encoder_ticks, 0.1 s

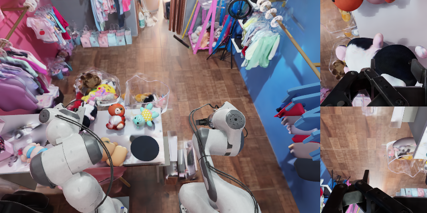R joints -4 -64 -8 -160 -4 126 -10, 345 -311 412, 48 0 -88, -1 100 0, 88. L joints -51 6 75 -136 -53 150 -9, 531 453 203, 45 -14 -88, -85 23 -47, 61. Camera -136 -31 1270, 57 -3 -82, -6 -100 0
2005,1323,1962,228,2006,3477,1938,88,1470,2117,2901,497,1439,3760,1949,61

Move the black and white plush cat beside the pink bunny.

2005,1323,1962,228,2006,3477,1938,88,1502,2168,2858,523,1382,3713,1929,60
